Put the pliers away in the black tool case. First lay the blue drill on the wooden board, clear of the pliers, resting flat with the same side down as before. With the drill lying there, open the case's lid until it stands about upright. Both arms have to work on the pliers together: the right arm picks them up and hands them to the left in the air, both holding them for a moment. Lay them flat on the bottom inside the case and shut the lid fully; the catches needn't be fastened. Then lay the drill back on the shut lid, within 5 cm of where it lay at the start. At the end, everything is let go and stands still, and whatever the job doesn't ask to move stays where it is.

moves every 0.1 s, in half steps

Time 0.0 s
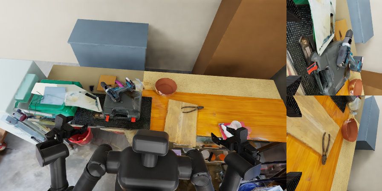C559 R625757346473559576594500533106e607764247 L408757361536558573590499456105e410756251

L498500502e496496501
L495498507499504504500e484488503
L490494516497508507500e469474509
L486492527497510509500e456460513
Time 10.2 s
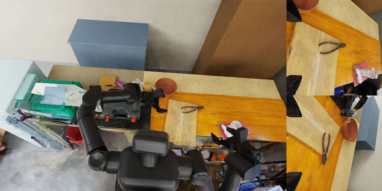C559 R625757346473559576594500533106e607764247 L553776401578562509504509400105e432706361

hold
hold
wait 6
L491504509498500502500e502500502
L470514537496498513500e509496503
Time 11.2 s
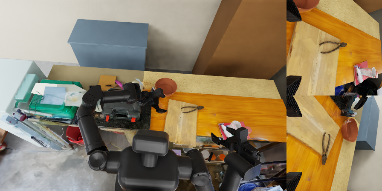C559 R625757346473559576594500533106e607764247 L551778402577564507503507400105e433705361

L437522575492494526500e519492505
L411510600487488532500e528486508
L392494607479482534500e532482507
L383478594471476531500e536480508
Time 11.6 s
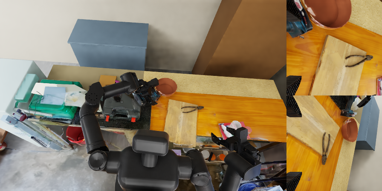C559 R625757346473559576594500533106e607764247 L531781419558581501511494401105e438703362

L390462574467470524500e534482507
L409452549468468513500e529482503
L434452529473472506500e521486503
L462466518484482503500e514490502
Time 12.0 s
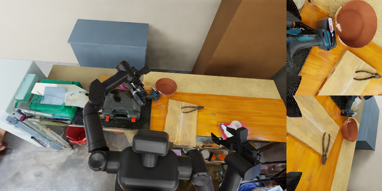C559 R625757346473559576594500533106e607764247 L513774427550586493531474409105e443700363

L491482509496492499500e506496501
L500492502
L502496500
hold
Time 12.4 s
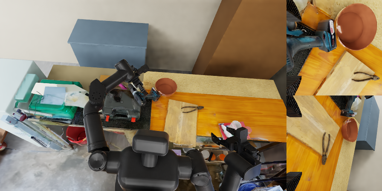C559 R625757346473559576594500533106e607764247 L513773427551586493533474409105e444700363

L500496502
L502496500
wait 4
L506510499503502506500
L512520496508502509500
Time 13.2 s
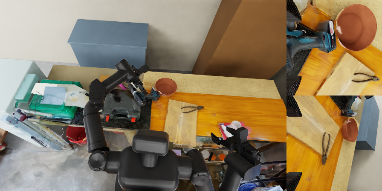C559 R625757346473559576594500533106e607764247 L513774428549587495534476409105e444700363

L517526493510502511500
L517526491508502511500
L517524491506502511500
L517526491505504507500
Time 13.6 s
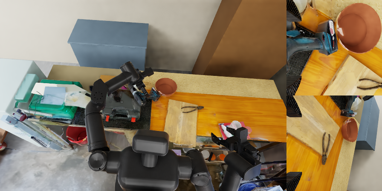C559 R625757346473559576594500533106e607764247 L516778427542591500535484407105e446701364

L513528492505502505500
L511532494505502505500
L513530492503502506500
L511530494503502506500
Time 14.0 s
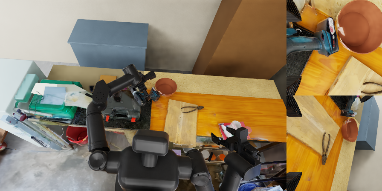C559 R625757346473559576594500533106e607764247 L518784426538592503534489407105e447703364

L509526494503502506500
L507528495
L504532497
L502536498
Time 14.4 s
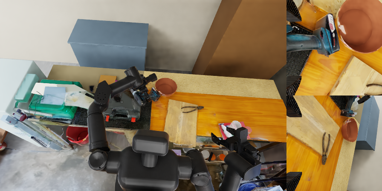C559 R625757346473559576594500533106e607764247 L519789426537593504534490406105e449705365

L500534500
L502534500
L502534500
L502536500
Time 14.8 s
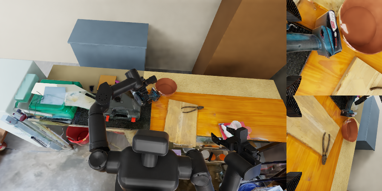C559 R625757346473559576594500533106e607764247 L520795426537593504534490406105e450708365

L500524500
L498512500500500500460
L498504502500500500460
L498504500500500502460
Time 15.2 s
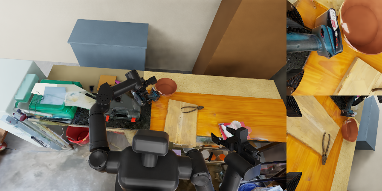C559 R625757346473559576594500533106e607764247 L520797426537593504534490406078e450710365

L498504500500500502460
L500504500500500500460
L500504500500500500460
L500504500500500500460
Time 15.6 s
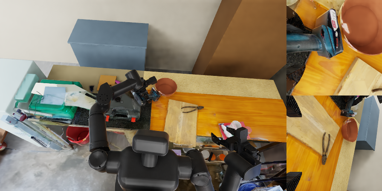C559 R625757346473559576594500533106e607764247 L520797426537593504534490406070e450709365

hold
L500492500
L498480498
L498468500
L501460504
L506452509
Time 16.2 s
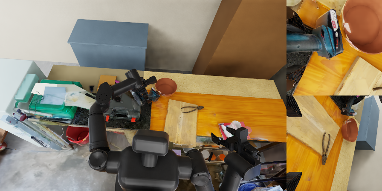C559 R625757346473559576594500533106e607764247 L518794425535593503534490407069e450708365

L507450507
L509450509
L509450509e498488498
L509450509
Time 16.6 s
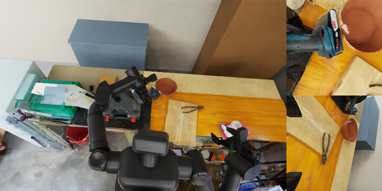C559 R625757346473559576594500533106e607764247 L518788425535594503534490407069e449705365

L511452506
L509452505
L509448507
L509448509
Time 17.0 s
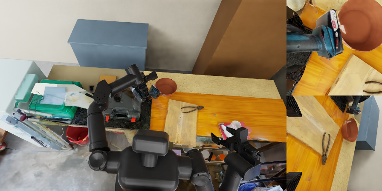C559 R625757346473559576594500533106e607764247 L518782425535593503534490407069e449702364

L509450507
L509462507
L509474507
L509482505
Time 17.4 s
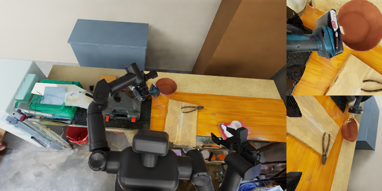C559 R625757346473559576594500533106e607764247 L518779425536593503534490407069e449700364

L509482505
L509482505
L507484505
L505492503
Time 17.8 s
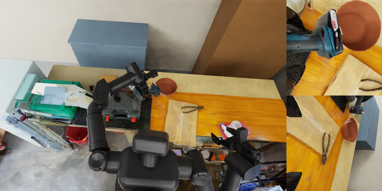C559 R625757346473559576594500533106e607764247 L519777426537593504534490407069e449700364

L502496502
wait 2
L508500499502502500490e502498500
L531504491506510499490e506498499
L563510478512520496490e510496500
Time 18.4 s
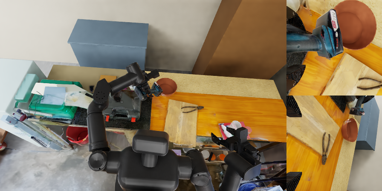C559 R625757346473559576594500533106e607764247 L524777425538592505530493405069e450699364

L595516458515530492490e512496500
L614520439518536487490e516494499
L624522417518538485490e518492499
L628524392513538482490e522492500
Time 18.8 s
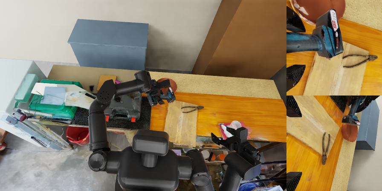C559 R625757346473559576594500533106e607764247 L549780412550586506505504400069e453698364

L627522372510536476490e522492500
L614522356506532475490e522492498
L595520349500528476490e522492498
L577516350494522477490e522494498
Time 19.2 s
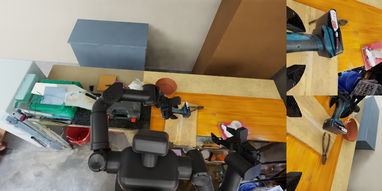C559 R625757346473559576594500533106e607764247 L573782383566575496485508401069e458696364

L557510363492514477490e518494499
L540506382491508481490e514494498
L525504403490504485490e512494498
L515502429492502489490e510496498
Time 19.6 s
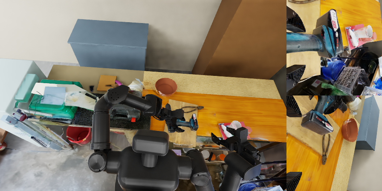C559 R625757346473559576594500533106e607764247 L581783360575565489481505402069e461695363

L505502459495500493490e504498499
L502502486e502500500
hold
hold
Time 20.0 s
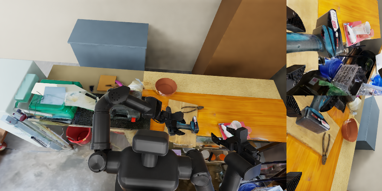C559 R625757346473559576594500533106e607764247 L581783357576564488481504402069e462695363

hold
hold
hold
hold
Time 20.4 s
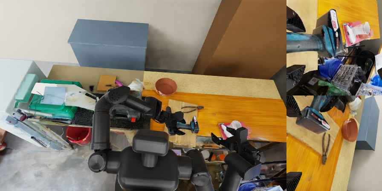C559 R625757346473559576594500533106e607764247 L582783357576563488481504402069e462695363

L500512500
L500524498
L498532498
L500532498e489552508
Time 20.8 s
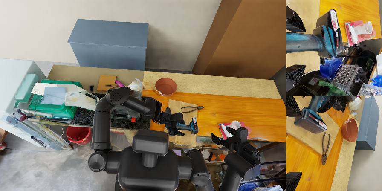C559 R625757346473559576594500533106e607764247 L581788357576563488481504402069e462698364

L500532500e483558509
L502526500
L504522499
L504526499
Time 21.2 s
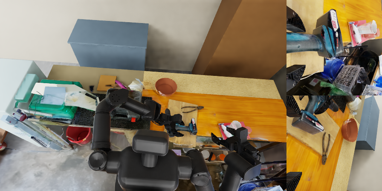C559 R625757346473559576594500533106e607764247 L582793357577563488482504402069e460707365

L500530498e492548501
L499532496e488554500
L502526498
L505524495
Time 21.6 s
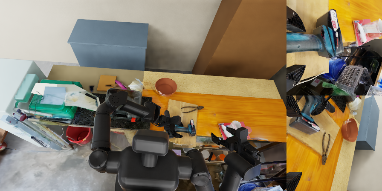C559 R625757346473559576594500533106e607764247 L581800357576563488482504402069e459715365

L503520495
L501520494e493534497
L501510496e491528497
hold
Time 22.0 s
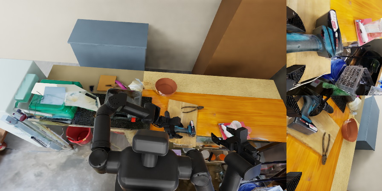C559 R625757346473559576594500533106e607764247 L582802357577563488482504402069e459719364

L500500498500502500537
L500500498500502500537
L496504499500500502533
L489514498499500504517
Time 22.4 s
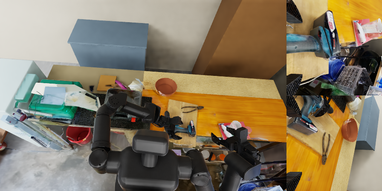C559 R625757346473559576594500533106e607764247 L583801357577562488481504402103e459719364

L493510497498502502505
L495508497
L498504500
hold
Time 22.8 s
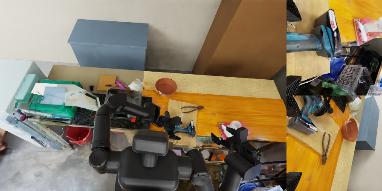C559 R625757346473559576594500533106e607764247 L582802357577563487481503402105e459719364

L496490499
L494478499
L496468501
L498464502e482496501
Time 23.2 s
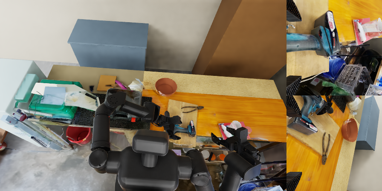C559 R625757346473559576594500533106e607764247 L581798357576563487481503402105e457717365

L498474502e484506499
L500472498
L497470496
L498466500
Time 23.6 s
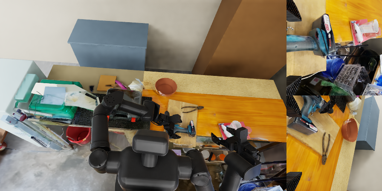C559 R625757346473559576594500533106e607764247 L580793357577563487481503402105e454716365

L498466500
L498472500
L500472500500500500460e490502500
L500470500500500500460e490502500
